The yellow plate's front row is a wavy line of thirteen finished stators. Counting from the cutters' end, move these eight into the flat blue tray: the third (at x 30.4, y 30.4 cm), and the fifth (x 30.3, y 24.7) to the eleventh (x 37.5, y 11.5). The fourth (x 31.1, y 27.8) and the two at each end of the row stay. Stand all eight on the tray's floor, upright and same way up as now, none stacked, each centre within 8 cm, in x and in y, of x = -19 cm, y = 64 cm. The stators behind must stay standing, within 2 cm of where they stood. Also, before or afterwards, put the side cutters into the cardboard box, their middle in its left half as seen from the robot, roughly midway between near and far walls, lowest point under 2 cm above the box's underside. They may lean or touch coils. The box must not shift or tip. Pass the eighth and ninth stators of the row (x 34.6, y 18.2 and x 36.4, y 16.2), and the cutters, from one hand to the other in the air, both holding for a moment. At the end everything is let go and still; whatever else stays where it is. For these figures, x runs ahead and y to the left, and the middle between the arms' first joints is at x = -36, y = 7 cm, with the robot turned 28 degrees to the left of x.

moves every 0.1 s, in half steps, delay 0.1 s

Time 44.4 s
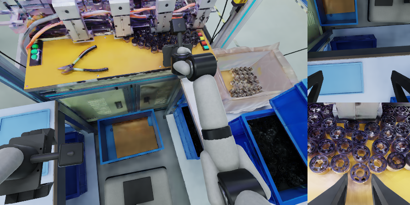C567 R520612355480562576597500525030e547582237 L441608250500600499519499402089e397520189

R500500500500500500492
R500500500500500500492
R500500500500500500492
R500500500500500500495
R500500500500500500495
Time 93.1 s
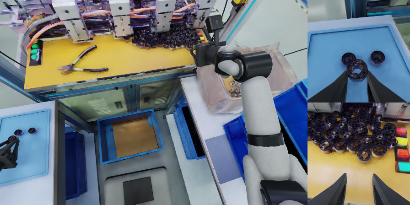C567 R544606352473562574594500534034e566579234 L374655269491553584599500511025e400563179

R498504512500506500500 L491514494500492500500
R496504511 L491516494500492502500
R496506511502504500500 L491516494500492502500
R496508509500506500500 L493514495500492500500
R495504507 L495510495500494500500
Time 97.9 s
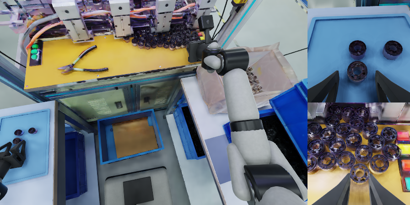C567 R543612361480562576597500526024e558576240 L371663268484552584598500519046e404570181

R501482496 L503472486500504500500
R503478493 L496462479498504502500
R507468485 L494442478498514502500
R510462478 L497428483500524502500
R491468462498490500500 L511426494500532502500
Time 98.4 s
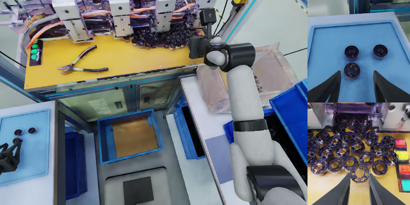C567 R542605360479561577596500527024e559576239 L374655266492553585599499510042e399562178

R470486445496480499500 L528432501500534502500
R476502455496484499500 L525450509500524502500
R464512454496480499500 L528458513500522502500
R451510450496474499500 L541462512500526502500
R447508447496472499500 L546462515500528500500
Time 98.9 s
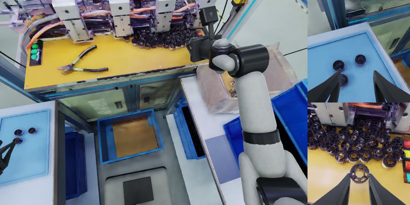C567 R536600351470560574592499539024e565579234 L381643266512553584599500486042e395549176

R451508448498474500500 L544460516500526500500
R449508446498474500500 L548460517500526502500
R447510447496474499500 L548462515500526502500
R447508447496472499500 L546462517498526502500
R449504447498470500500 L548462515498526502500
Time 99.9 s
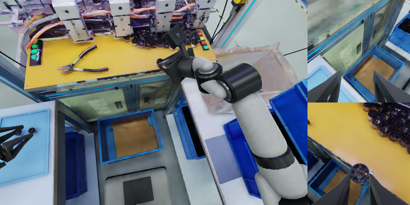C567 R509600327441561552565499576024e576578227 L406626274549553570582499443042e393539178

R445504447498472500500 L547460519500526502500
R449498449500474500500 L547458521502526502500
R450498452500472500500 L550456524502526500500
R448498451500472498500 L553460520500526500500
R450498452500474498500 L553460520500526498500
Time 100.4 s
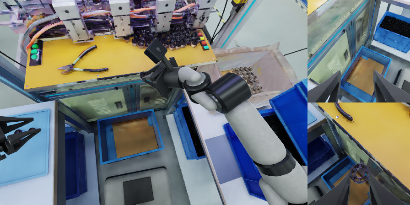C567 R496602315430562536546501589024e578576227 L418617277563554556567499426042e393536180

R448494451502472500500 L553458522502526500500
R448496451502470500500 L553458522502528500500
R450496454500472500500 L553458520502526500500
R450496452500474500500 L553458522502526500500
R450496454502472500500 L555462521500528500500
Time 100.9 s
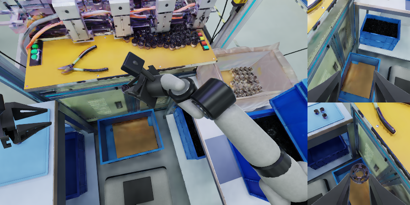C567 R483602303424562519524501597024e578573229 L430609281574553540548499412042e393537184

R448496451500472500500 L553462520502526498500
R445496457500474500500 L553468520502526498500
R444498463502474500500 L552478516500526500500
R444500461500474500500 L550482516500524500500
R450502476500480500500 L544494515502518500500
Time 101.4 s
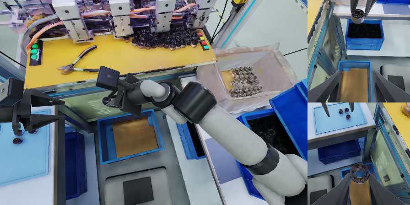C567 R470603291422562501502500600024e575571233 L444602285582553521526499403042e395541190

R457502490502486502500 L534508513502510500500
R465502493500490502500 L529514506500506500500
R471504492498492500500 L524514503498506500500
R475502493500492500500 L518514501
R479500494500494500500 L516512501498504500500
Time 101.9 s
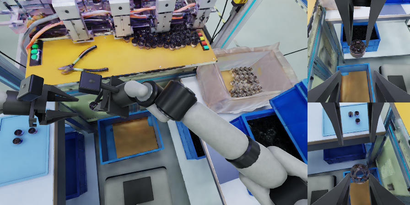C567 R462604289422562494492500600024e569571236 L451603287584552515517501402042e397546195

R483500495500494500500 L515510499
R485502495 L512508500500504500500
R485502495 L512508500
R485502493500496502500 L512506500
R485500495500494502500 L512506500498502500500
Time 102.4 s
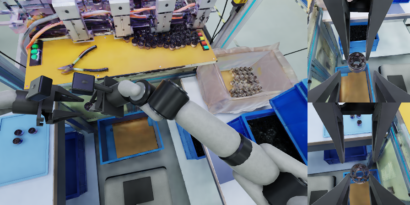C567 R458605289422562492489500599024e566572238 L454605288584553513515501401042e398548197

R491500496 L508504500
R495498495 L504504499
R497498495
R497498495
R497498495
R497498495
R496500497
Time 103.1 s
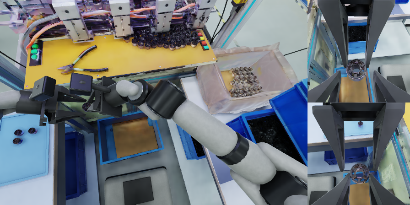C567 R457605288422562490488500599024e565572238 L455606287584552512514500401042e399548197

hold
hold
hold
hold
L500500500500500500495
L500500500500500500495
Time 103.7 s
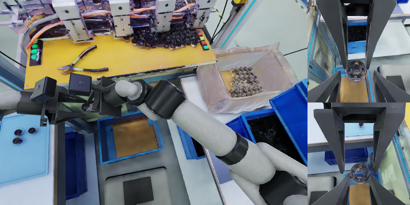C567 R457605288422561490487500599024e565572238 L455606287584552512514500401041e399549197

L500500500500500500492
L500500500500500500492
L500500500500500500492
L500500500500500500492
L500500500500500500492
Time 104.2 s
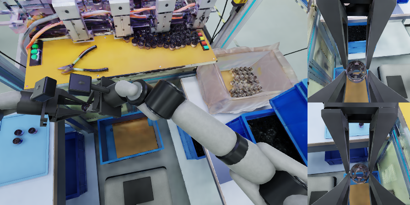C567 R457605288422561490487500599024e565572238 L455606287584552512514500401027e399549197

L500500500502502500492
L500500500502500500495
L500498500500500500495
L500498500500500500506
hold
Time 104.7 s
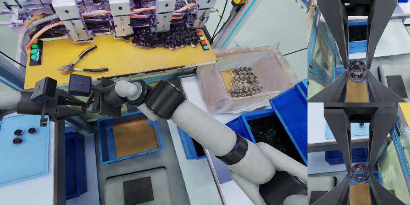C567 R457605288422562489487500599024e565572238 L455606287584553512514500401025e399549197

hold
hold
R500498500500500500514
R500498500500500500507
hold
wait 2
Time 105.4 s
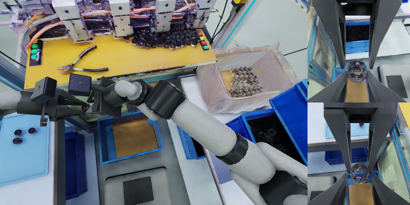C567 R457605288422562490487500599032e565572238 L455606287584553512514500401025e399548197

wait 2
R506498499 L494496499
R512494500 L488492498
R524482503500506498500 L474484497500496500500
R539476507498510498500 L462476497502490500500
R552480518498522498500 L450482497502478500500
R559490532500532498500 L443494497504470503500
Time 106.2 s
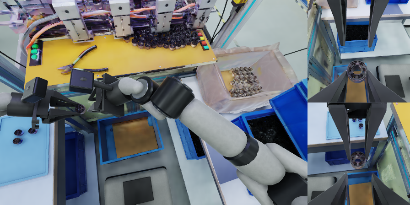C567 R460599289421561493490499600032e568571237 L451604286584552515518499402025e397546195

R562504538498536498500 L436518492502464502500
R565512543496538497500 L438538484498462500500
R549510534496528497500 L459538482498474500500
R545508531498526500500 L460536484500474500500
R551508540498530500500 L453534491502470500500
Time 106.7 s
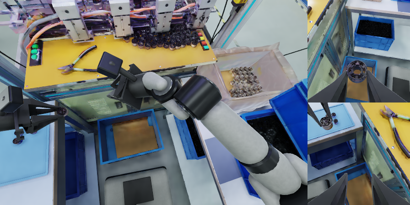C567 R473598299422561515518499598032e573573232 L437609284576553537544500410025e394540187

R548510538498528498500 L455532489500474500500
R546512535498528498500 L458540484498474500500
R549506540498530500500 L449540488500466500500
R544508535498526500500 L454536487500472500500
R540506534498526500500 L454538483500472500500
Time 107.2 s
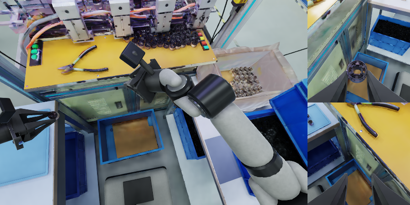C567 R485598310429562534542498591032e574577229 L427616282565552555564500423025e393540183

R547506542498532502500 L447538488500468500500
R542506537498528502500 L454536487498474502500
R540508534498526500500e491510496 L454540485498472502500
R547510540498532500500e486512497 L447538488502466500500
R546510535498528500500 L454536485500472500500
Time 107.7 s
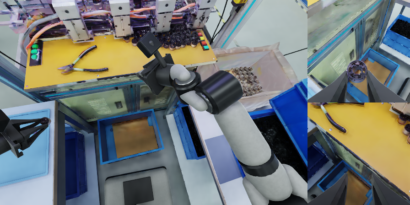C567 R495598319438561550562498579032e571581227 L417625280550552569581500441025e393541180

R544508537498526500500 L455542481498474500500
R547510542496530501500 L447538488500468500500
R544508537496528501500 L453534489500472500500
R542506535498528500500 L459536488500472500500
R549508542498532500500 L455538491502468500500
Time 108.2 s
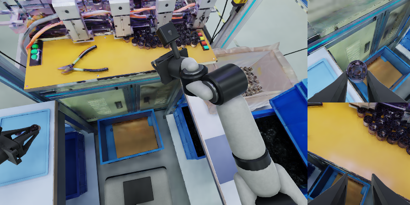C567 R506598330451561563579499562032e566584228 L405634276532554578592500462025e394545179

R546510535498528500500 L459536488502474500500
R546508537498528500500 L461538489502472500500
R549508544498532500500 L452540493502466500500
R544510537498528500500 L462536495500472498500
R534506535500526500500 L469542492500474498500
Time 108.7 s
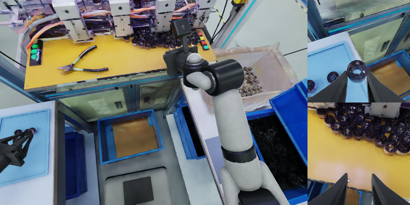C567 R518601339469562572592500540032e558586229 L394644273512553584599500486025e396552178

R531506539500526500500 L468540496502472500500
R533510539498526500500 L469540494502472500500
R518502524500516500500 L487524495502484498500
R506502522502512500500e460502507 L490520500502486500500
R506510523502514500500e454502507 L483518503502484500500
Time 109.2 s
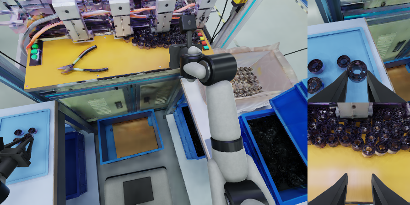C567 R524603346483563576597500522032e550586233 L389653271497553585600500503025e399560178

R498516522500512502500 L484522499502484500500
R495512517500510502500 L491520496500488500500
R503504517502510498500 L490516498500490500500
R506502513502508498500 L489510502502492500500
R506506511500508500500e469500502 L488510500502490500500
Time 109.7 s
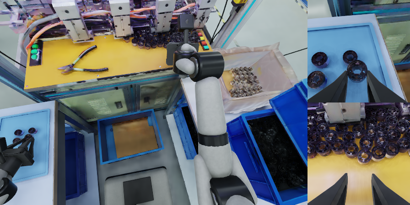C567 R524606351489562577599500514032e542586234 L386657271490553584599500512025e401565179

R506506511500508500500e465500501 L491512496500490500500
R496506509500504502500 L492512499500492500500
R495508507500504502500 L492508500502492500500
R499504506 L492504500
R499498504 L496502499
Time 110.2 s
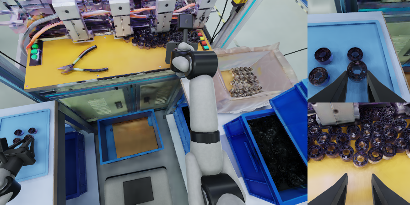C567 R524607353493563578600500509032e537585235 L385659271486553584598500517025e402567179

R506498503 L494500499
R506500501 L494496501
R506500501 L494498501
R504502501 L496498499
R504502501
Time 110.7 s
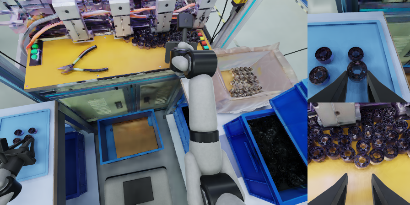C567 R524607353493562578600500509032e536585235 L384659271485552584598500518025e402568179

hold
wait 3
R500508510 L500508500
R501514518 L500512500
R501514518 L502514500
R497504518 L506514501
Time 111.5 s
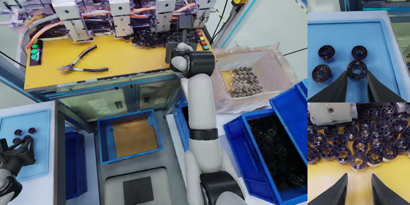C567 R525610355494563578600500508032e536584236 L383661271483552583598500520025e403569179

R495502515 L506510503
R496502511e485494505 L506508503
R496504511e483496503 L506506503
R492506511 L504506503
R490508508 L506508503
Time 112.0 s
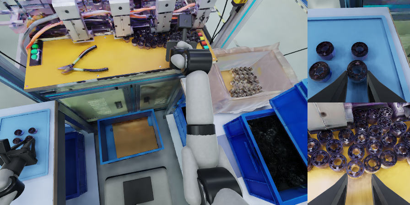C567 R526611358495562578600499507032e534582238 L383663271483552583598500520025e404571180

R495502507 L506506503
R495498505 L506504503
R493496503 L506502503
R496498501 L504500501
R496498501 L506500501
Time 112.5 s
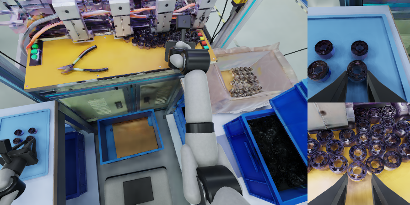C567 R526612359495562578600499507032e534581239 L383664271483552583598500520025e405572180

R496498501 L506500501
hold
hold
hold
hold
R500500500500498500495 L500500500500502500523
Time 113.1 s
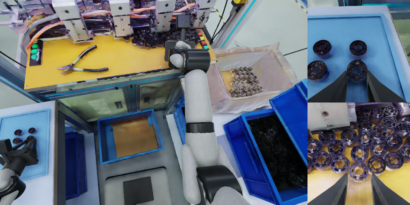C567 R525612359494562578600500508032e534581239 L384664271483552584598500520025e405572180

R500500500500500500495 L500500500500502500523
R500500500500500500492 L500500500500500502515
R502500500500500500492
R502500500500500498492
R500500500500500500492
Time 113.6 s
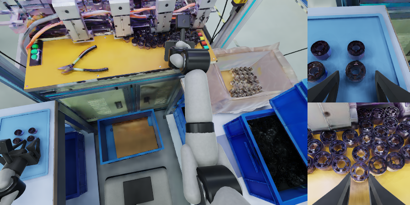C567 R525612359493562578600500508024e534581239 L384664271485552584598500518047e405572180

R500498500500500500495
R500500500500500500506
hold
hold
hold
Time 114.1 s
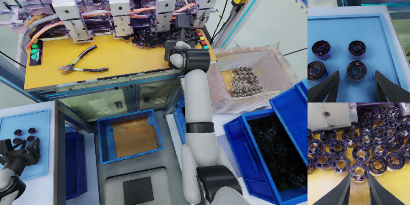C567 R525612359493562578600500508024e534581239 L384664271484552584598500519047e405571180

hold
R500494500 L500494498500500500496
R500490498 L501488494
R501482496 L504472489500504498500
R503476494 L499460484498508500500
R505468485 L497444481498518502500
R506464477 L497434483500526502500
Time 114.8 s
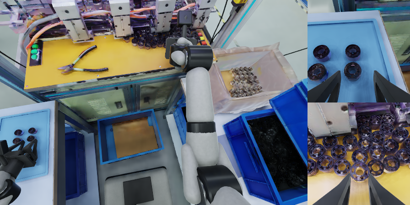C567 R525608359494562579600500508024e534581239 L386658269488553584599500514043e401565178

R487472459500486500500 L509430494500534500500
R470486445498476500500 L519430508500536500500
R460512433494468499500 L536436515500536500500
R458518433494466499500 L542444514500534500500
R470514454496474499500 L531466510500524500500
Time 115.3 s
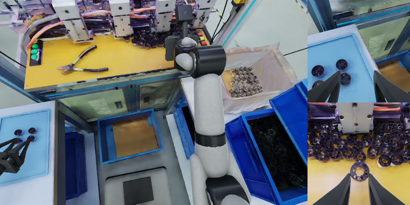C567 R519599349481560578597499524024e541586234 L391643268511553584599500487043e395550176

R472510456498476500500 L532468512500524500500
R461510446498468500500 L546464513498530500500
R464508454498474500500 L536466513498524500500
R472516454494476497500 L533462517500524500500
R460512445496468499500 L544462515498530500500
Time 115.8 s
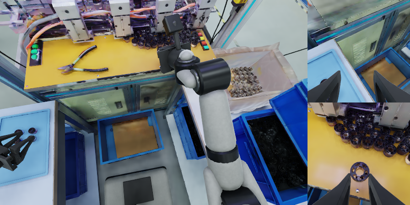C567 R511600339464560572589499546024e551589229 L400635272529553580594500467043e393544177

R464508454496474499500 L538468513500524500500
R470510456496476497500 L536464515500522500500
R459506447498468500500 L544462513498528500500
R462506454498472502500 L538466513500524500500
R470508456498476500500 L533462517502524500500
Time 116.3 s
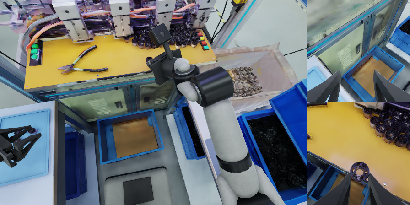C567 R501600328448561560575499566024e559588226 L411627275545553572585499447043e393540178

R458506445500468500500 L544462515500530500500
R460504454500472500500 L536464515500524500500
R467508457498474500500 L535458521502524500500
R459506447498470500500 L548460517498530500500
R464502454498474500500 L542466516500524500500
